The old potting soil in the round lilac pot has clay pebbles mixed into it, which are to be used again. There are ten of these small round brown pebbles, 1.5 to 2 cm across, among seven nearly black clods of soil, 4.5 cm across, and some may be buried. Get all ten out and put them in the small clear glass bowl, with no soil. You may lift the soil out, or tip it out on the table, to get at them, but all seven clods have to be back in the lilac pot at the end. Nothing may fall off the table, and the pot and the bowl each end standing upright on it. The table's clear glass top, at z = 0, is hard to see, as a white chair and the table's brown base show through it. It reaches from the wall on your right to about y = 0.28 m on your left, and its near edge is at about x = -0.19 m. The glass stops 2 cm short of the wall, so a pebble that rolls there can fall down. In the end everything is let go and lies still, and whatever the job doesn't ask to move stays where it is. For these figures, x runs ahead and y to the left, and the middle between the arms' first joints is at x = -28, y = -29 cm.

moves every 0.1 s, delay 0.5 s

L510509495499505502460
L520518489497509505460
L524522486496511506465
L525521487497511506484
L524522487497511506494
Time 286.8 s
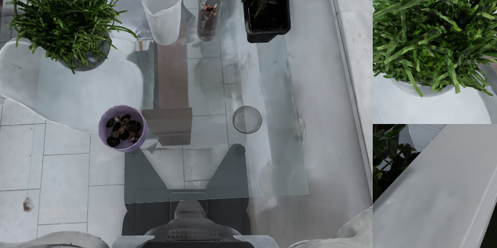C577 R630609353460556573587499549080e616603246 L380610328529582549586499449080e386583227

L525522487497511505500
L525522487497511505500
L524522486496511506500
L524523486496511506500e499501495
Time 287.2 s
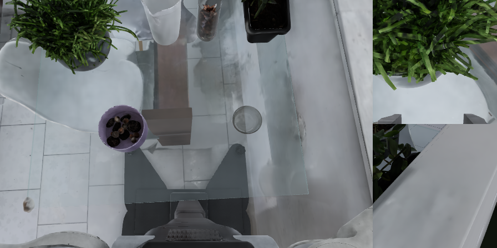C577 R630609353460556573587499549080e616603246 L389618323529587541578503438030e385586224

L524523487497511506500
L524521487497511506500
L524521487497511506500
L524523486496511506500
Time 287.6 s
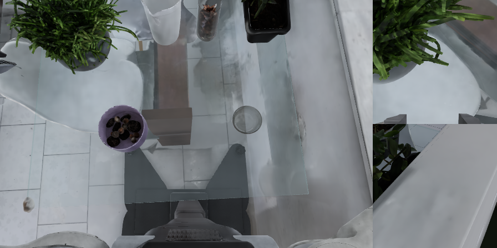C577 R630609353460556573587499549080e616603246 L398626319528590534569506428030e384589222

L524524486496511505500
L523523486496511506500
L523523486496511506500
L524523486497511506500
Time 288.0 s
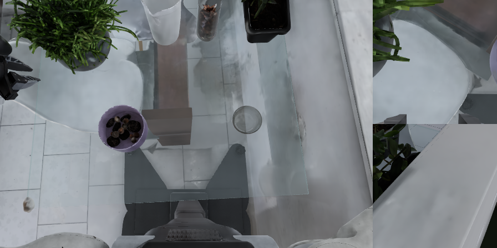C577 R630609353460556573587499549080e616603246 L409636313524594525554508416030e384590221

L524524486496511506500
L524523486496511506500e504482510
L524523485496511506500e505480512
L522522485496511506500
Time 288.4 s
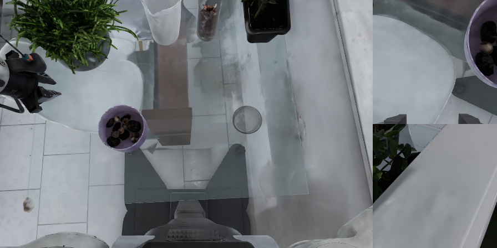C577 R630609353460556573587499549080e616603246 L417644308520596517542508409030e384590222

L523523486496511506500
L514515490497507504500
L512512491498506503500
L514513492498506503500
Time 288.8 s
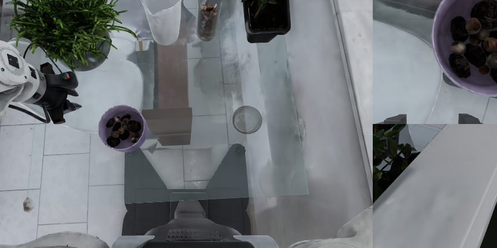C577 R630609353460556573587499549080e616603246 L427653302514599510526506404030e385586225

L515514490497507503500
L508508495498504502500
L507506496499503502500
L508507496499503502500
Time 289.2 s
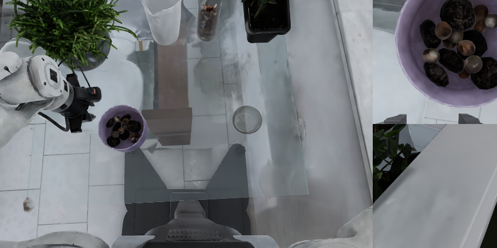C577 R630609353460556573587499549080e616603246 L435661298507600505513504401030e388580231

L508507494499504502500e507491510
L506506496499503502500e506491508
L504504497
L504504497499502501500
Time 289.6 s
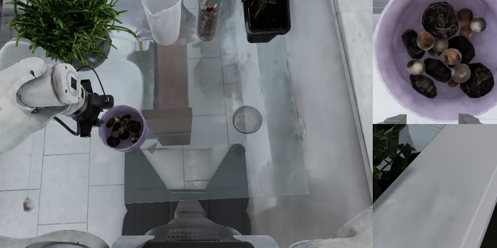C577 R630609353460556573587499549080e616603246 L439665296504600503506502400030e390578236

L504503498
L504503498499502501500
L504503498
L503503498
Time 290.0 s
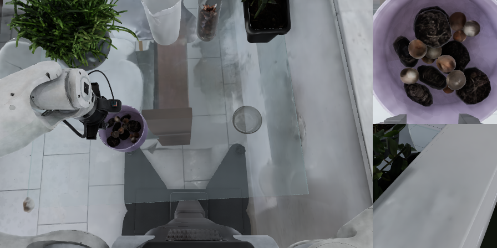C577 R630609353460556573587499549080e616603246 L442667294502600501502501400030e392576238

L502502498
Le503494502
Le503494501
hold
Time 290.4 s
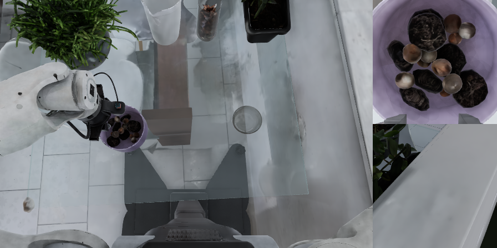C577 R630609353460556573587499549080e616603246 L443668293500600500499500400030e393575240

hold
hold
L502504498500508499500
L504509496501516498500
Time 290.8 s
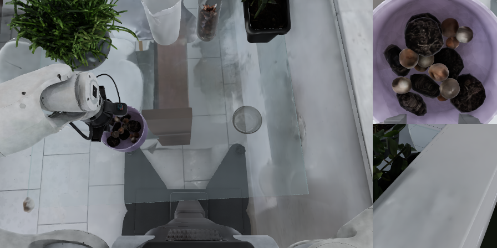C577 R630609353460556573587499549080e616603246 L444669293500600500500500400030e393574241

L504512494501517498500
L505512494500517497500
L505512494500517497500
L504512494500516498500
L504513494500517498500
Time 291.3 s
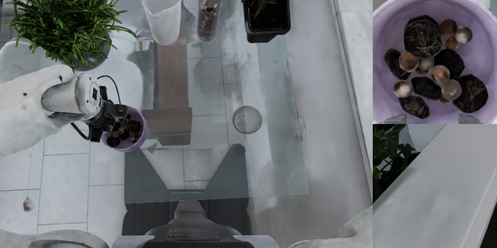C577 R630609353460556573587499549080e616603246 L445670292501600500491501400030e393574241

L504513494500517498500
L505513493500516497500
L505512493500517497500
L504512493500517498500
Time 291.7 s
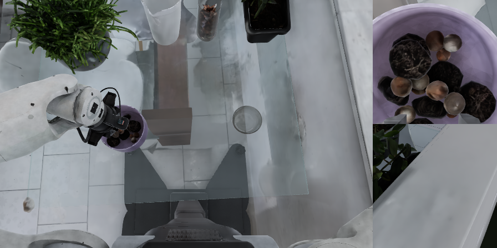C577 R630609353460556573587499549080e616603246 L447675290506600501462503407030e393575241

L504512494500517498500
L503508495500509498500
L502507496500507499500
L503508496500511498500
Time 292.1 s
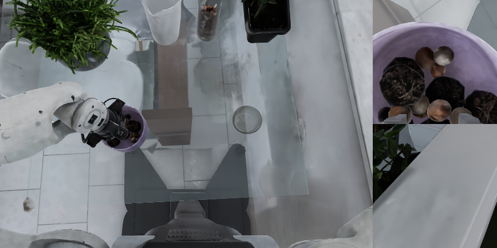C577 R630609353460556573587499549080e616603246 L449679289509600500442505419030e393576241

L502508496500511498500
L500505498500505500500
L500504498500503500500
L501505499500505499500
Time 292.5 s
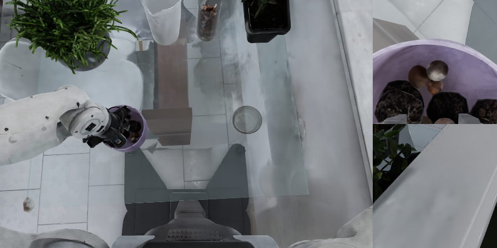C577 R630609353460556573587499549080e616603246 L451683287512599498428508431030e393576242

L502505498500507499500
L501505498500506499500
L501505497500506499500
L500504498500504500500
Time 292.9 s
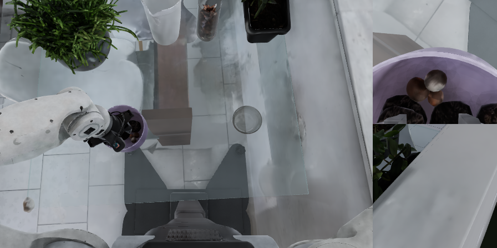C577 R630609353460556573587499549080e616603246 L452685285514599497420509441030e393577243

L500502499
hold
hold
hold
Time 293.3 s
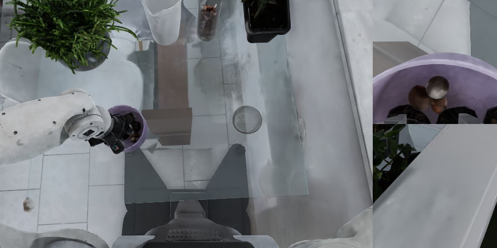C577 R630609353460556573587499549080e616603246 L452687285515599496415511449030e394577244

L500510498502506500500
L500519496505512500500
L502523494505514500500
L504523495505514499500
L502514496503508500500
L501512496501503500500
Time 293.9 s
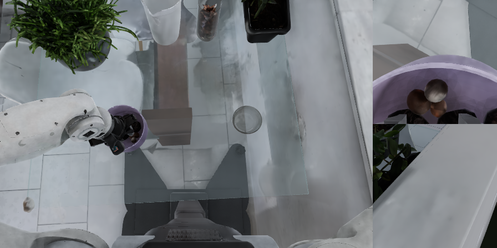C577 R630609353460556573587499549080e616603246 L453688285515599497413512453030e394578245

L502514500501503500500
L501514499501503500500
L501508500
L501507500
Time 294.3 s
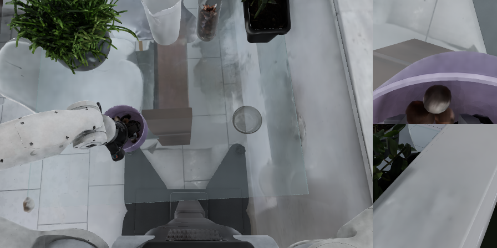C577 R630609353460556573587499549080e616603246 L453696284515599503406515471030e395580248

L501507501
L501507501
L501505501
L500505501
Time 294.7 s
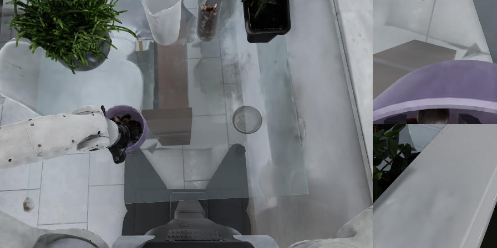C577 R630609353460556573587499549080e616603246 L454701284516599504404516475030e396582250

L501505501
L501505501
L501504501
L500502501
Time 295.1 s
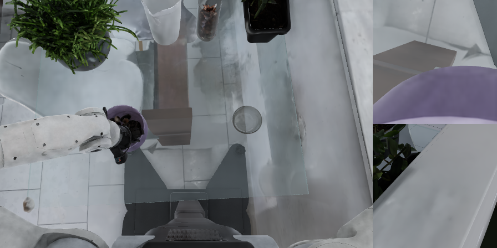C577 R630609353460556573587499549080e616603246 L454704284516599504404516475030e397583252

hold
hold
hold
hold
